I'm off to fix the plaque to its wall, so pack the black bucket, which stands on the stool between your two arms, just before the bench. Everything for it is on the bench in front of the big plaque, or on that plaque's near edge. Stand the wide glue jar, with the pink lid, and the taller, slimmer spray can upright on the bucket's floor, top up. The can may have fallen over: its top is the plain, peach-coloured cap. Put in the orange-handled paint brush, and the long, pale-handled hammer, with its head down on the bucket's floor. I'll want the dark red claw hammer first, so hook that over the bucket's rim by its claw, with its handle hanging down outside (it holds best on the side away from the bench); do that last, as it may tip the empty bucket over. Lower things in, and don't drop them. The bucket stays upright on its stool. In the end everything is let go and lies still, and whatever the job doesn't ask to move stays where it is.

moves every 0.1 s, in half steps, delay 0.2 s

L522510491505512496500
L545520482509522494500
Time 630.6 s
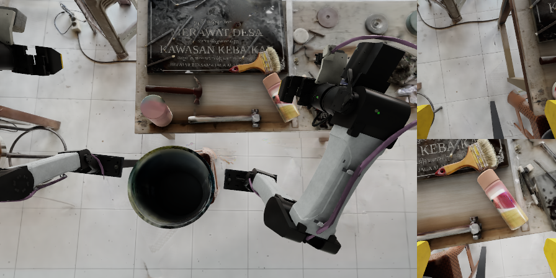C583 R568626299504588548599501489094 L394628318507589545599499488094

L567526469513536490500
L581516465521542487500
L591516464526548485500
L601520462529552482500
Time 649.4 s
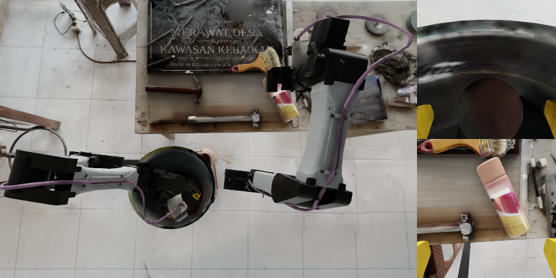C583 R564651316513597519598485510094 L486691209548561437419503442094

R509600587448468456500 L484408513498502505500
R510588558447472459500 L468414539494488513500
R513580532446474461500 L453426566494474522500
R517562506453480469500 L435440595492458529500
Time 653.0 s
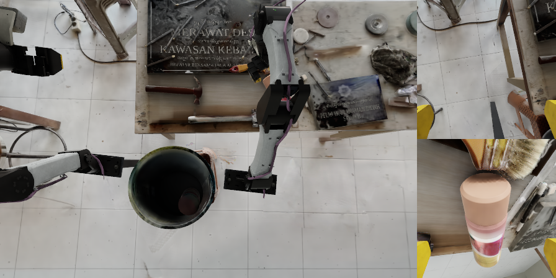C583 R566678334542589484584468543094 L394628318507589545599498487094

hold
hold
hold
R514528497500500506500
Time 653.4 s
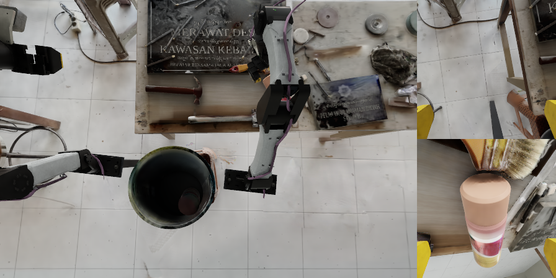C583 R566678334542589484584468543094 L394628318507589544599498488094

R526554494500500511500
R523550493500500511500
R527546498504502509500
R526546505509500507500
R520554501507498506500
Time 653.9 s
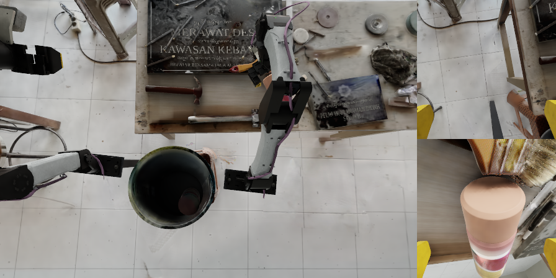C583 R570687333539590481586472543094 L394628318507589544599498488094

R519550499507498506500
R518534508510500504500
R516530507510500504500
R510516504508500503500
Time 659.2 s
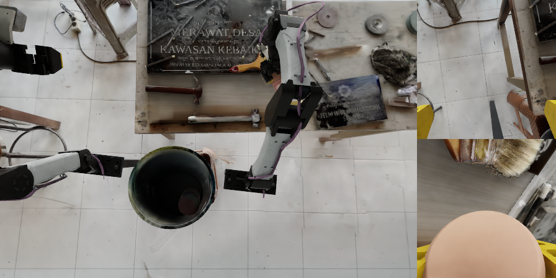C583 R574685330536591482586475545059 L394628318507589544599498488094

R382400442515458542490
R367396433515454548490
R363406421512454551490
R363418415508454553490
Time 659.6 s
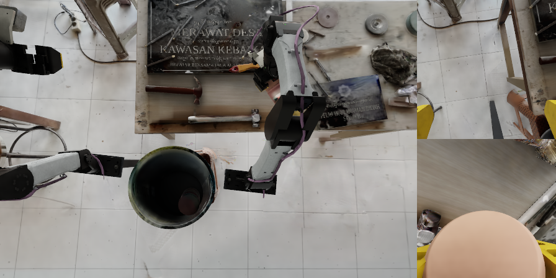C583 R559672320523597491578487561059 L394628318507589544599498488094

R363426404504454554490
R362428398504454554490
R363426394505454556490
R364424391505454556490
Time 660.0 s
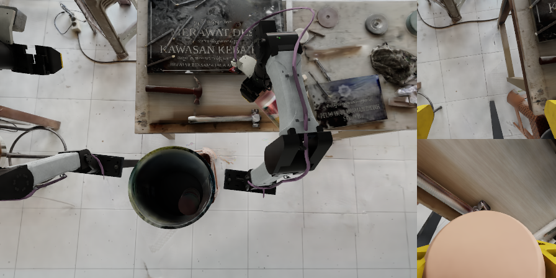C583 R543663308506600497566498575059 L394628318507589544599498488094

R367424388504454559490
R367426383500454560490
R369428378499452563490
R370428375496450564490
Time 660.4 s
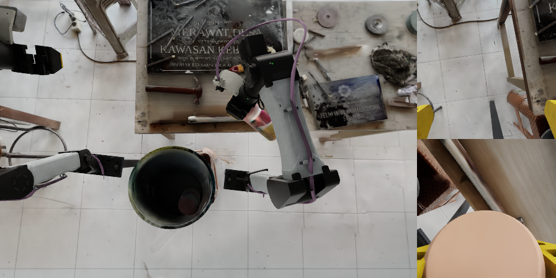C583 R525652292485599500546507588059 L394628318507589544599498488094

R371426373494448567490
R373422372493446568490
R375420367489442569490
R377416364485438571490
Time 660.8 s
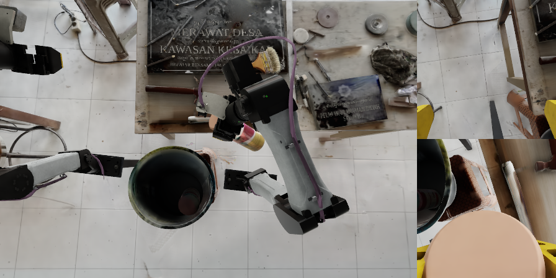C583 R509643274463593493519515597059 L394628318507589544599498488094

R383418364483436571490
R386416367481434572490
R391418369480432573490
R391416373480430573490
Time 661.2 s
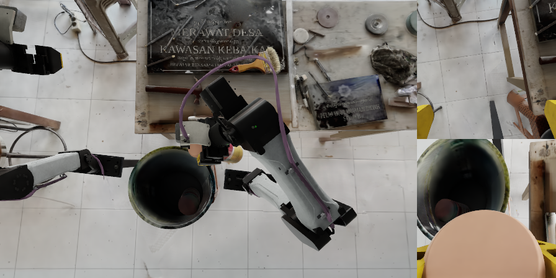C583 R494636255449582474484521596059 L394628318507589544599498488094

R393422373478428574490
R396428374474426571490
R396442376472426569490
R398450375470424570490
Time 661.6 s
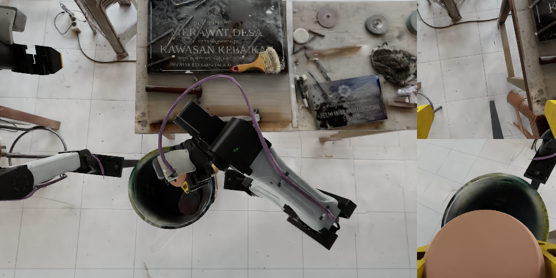C583 R480630235446566448443518581059 L394628318507589544599498488094

R409460381471430568490
R421464389472436565490
R439470412474448558490
R454474428475458551490
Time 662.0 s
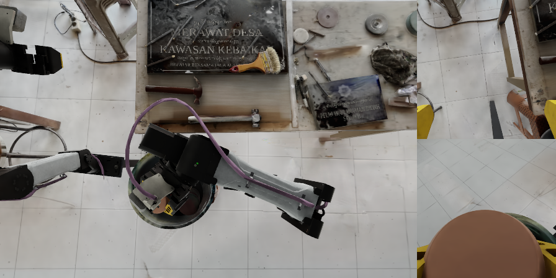C583 R468633220455553428419511558059 L394628318507589544599498488094

R469466450476470542490
R481456463477478535490
R486448471478482530490
R491448473479484528490
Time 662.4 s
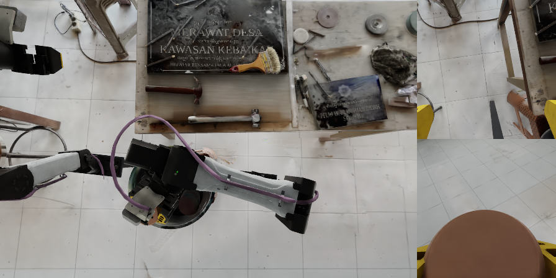C583 R464636215458548423414505550059 L394628318507589544599498488094

R493450473480484525490
R493450473479484523490
R496454474480486521490
R500458478481488516490
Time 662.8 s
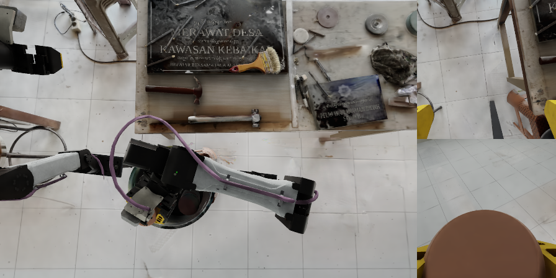C583 R463635215457545422413501549059 L394628318507589544599498488094

R502466484484490513490
R504472488486492508490
R504480490489494504490
R504486494493496503490
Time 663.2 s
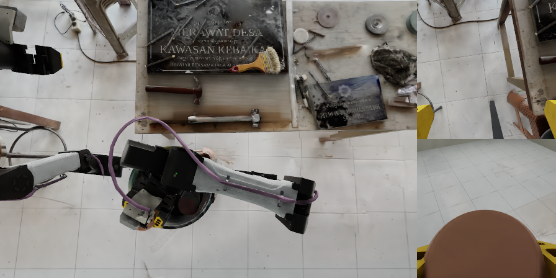C583 R462632213457538418411498546059 L394628318507589544599498488094

R503492497
R502496499
hold
hold
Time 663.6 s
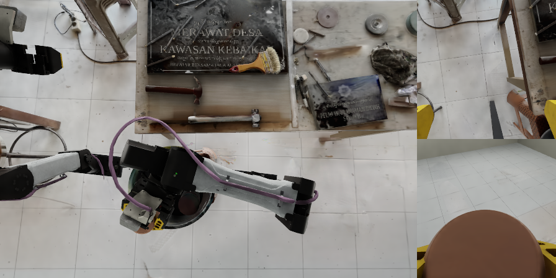C583 R463630212459535416410499544059 L394628319507589544599498488094

hold
R499524498
R500550496
R501582491
R503596486
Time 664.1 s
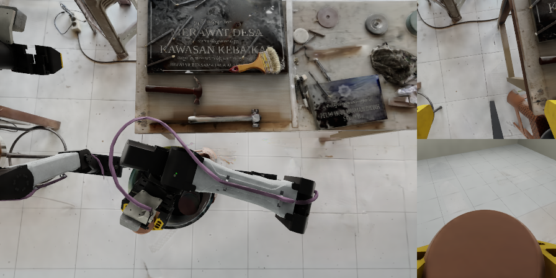C583 R462633212458534416410498544059 L394628319507589544599498488094

R500594485
R497588486503504507490
R493586488504504509490
R489588489506504510490
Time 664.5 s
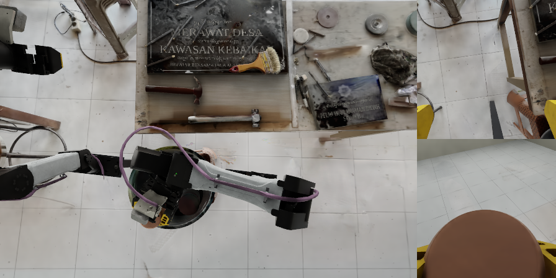C583 R464652208461534414410504542059 L394628319507589544599498488094

R487590490506504510490
R484600491506506509490
R484610493506508504490
R485612495505508502490
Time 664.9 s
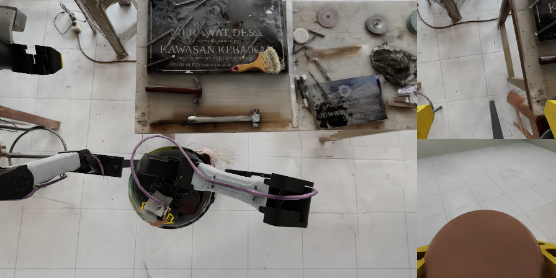C583 R465664206461533414409501541059 L394628319507589544599498488094

R481608497509508505490
R480608499509508507490
R481602501509508507490
R484596502509508507490
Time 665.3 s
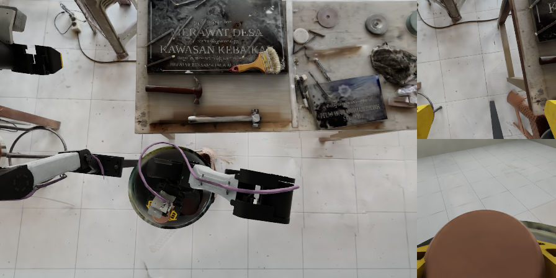C583 R465681204462532413409503541059 L394628319507589544599498488094

R484580504509508507490
R487568505509508507490
R490556506509508505490
R492550507508508503490
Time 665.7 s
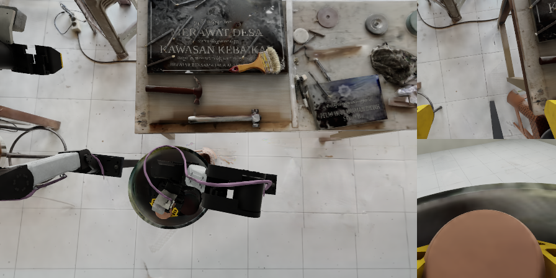C583 R464694203461532414409501541059 L394628319507589544599498488094

R496538506507508501490
R498528505508508499490
R500520504507508497490
R500520506507508495490
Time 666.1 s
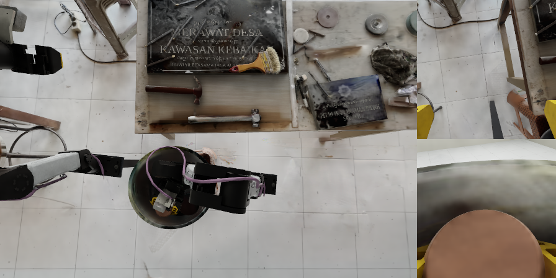C583 R463697203460531414409498541059 L394628319507589544599498488094

R502520506507508495490
R502522506507508495490
R502520506506508493490
R501516504505506496490
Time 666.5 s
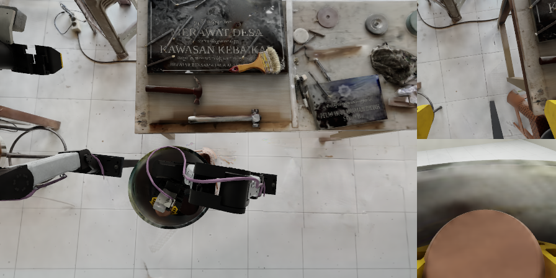C583 R463698203459532415410498543059 L394628319507589544599498488094

R499508503
hold
hold
hold
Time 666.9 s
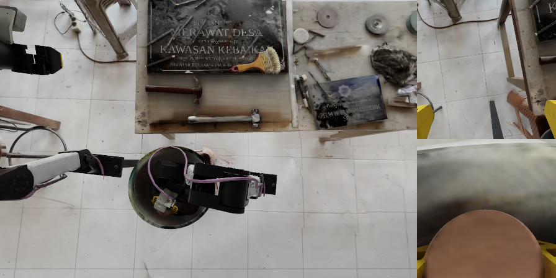C583 R463700204457535416411498545059 L394628319507589544599498488094

R501506497
R502514499
R502520499
R502520499
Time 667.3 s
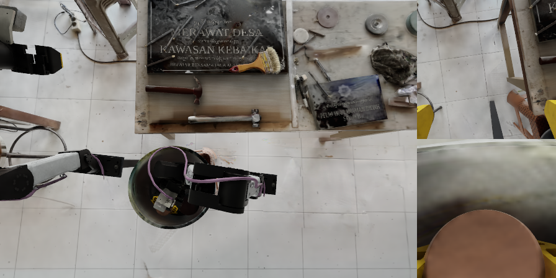C583 R463701204457535416411499545059 L394628319507589544599498488094

R500510500
R498504501
R500504500501498502521
R502504499500498500521
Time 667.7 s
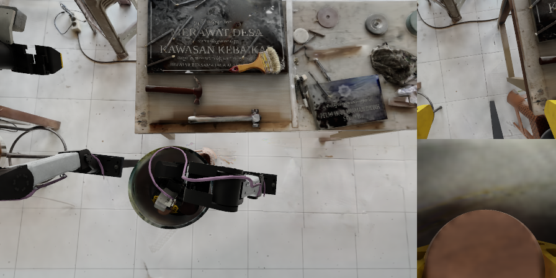C583 R463703204457534416411499545059 L394628319507589544599498488094

R502506499500498500519
R504506500
R504506500
R504504500
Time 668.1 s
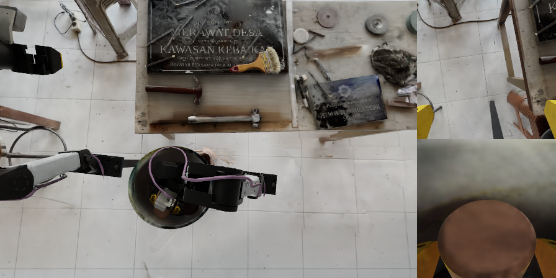C583 R463703204457534416411498545079 L394628319507589544599498488094

R504486500
R504470500
R501442502
R497414503
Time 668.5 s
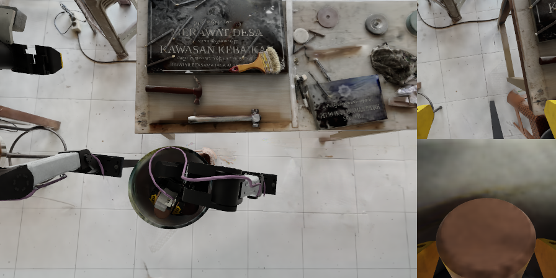C583 R464703204459535416410500544079 L394628319507589544599498488094

R495430504
R499460503
R505490502
R505498502
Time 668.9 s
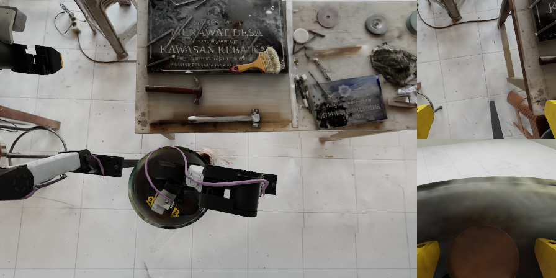C583 R463693204458534416410497544079 L394628319507589544599498488094

R503494503
R501492504
R499492503
R499490503
